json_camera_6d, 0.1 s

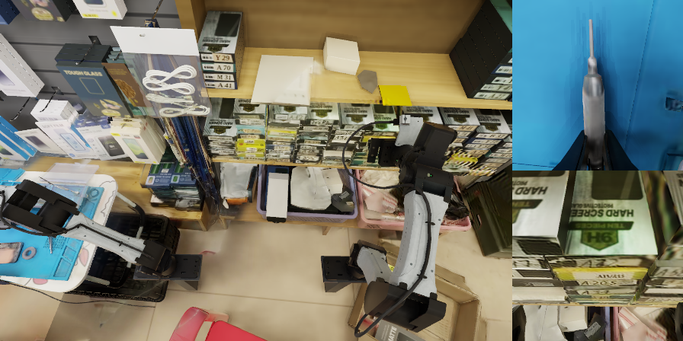R 368 -75 762, 4 -41 91, 100 2 -4, 98. L -785 169 903, -21 51 84, -8 -86 50, 11. Camera 874, -1 -52 -86
{"right": {"position": [0.368, -0.075, 0.762], "rotation": [0.000, -0.910, -0.414, 0.999, 0.018, -0.040], "gripper": 0.098}, "left": {"position": [-0.785, 0.169, 0.903], "rotation": [-0.974, -0.038, -0.224, -0.082, -0.862, 0.501], "gripper": 0.011}}

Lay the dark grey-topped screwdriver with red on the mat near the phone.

{"right": {"position": [0.368, -0.075, 0.762], "rotation": [0.000, -0.910, -0.414, 0.999, 0.018, -0.040], "gripper": 0.098}, "left": {"position": [-0.786, 0.173, 0.908], "rotation": [-0.976, -0.030, -0.218, -0.089, -0.853, 0.515], "gripper": 0.023}}
